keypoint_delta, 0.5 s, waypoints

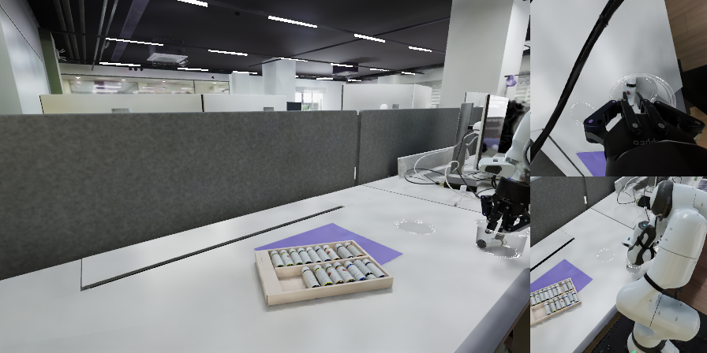R 637 335 676, -4 98 20, 15 21 -97, 25. Camera 383, -1 23 97, 100 3 0

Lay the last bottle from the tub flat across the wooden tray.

R500520499500499504502501495
